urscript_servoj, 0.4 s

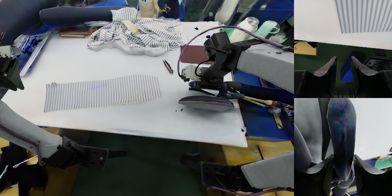R joints 18 104 75 -50 4 -71, 362 -232 68, 22 0 -98, 97 -4 22, 36. L joints 48 121 121 -90 0 36, 233 588 154, -1 -1 -100, 21 -98 1, 27. Camera 52 -1 548, 41 10 -91, 12 -99 -5
servoj([0.3063, 1.8093, 1.3153, -0.8649, 0.0709, -1.2318]) # right
rq_move(148) # right
servoj([0.8374, 2.1141, 2.1039, -1.5732, 0.0031, 0.6229]) # left
rq_move(175) # left

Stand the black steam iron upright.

servoj([0.3087, 1.8090, 1.3298, -0.8805, 0.0794, -1.2376]) # right
rq_move(255) # right
rq_move(174) # left
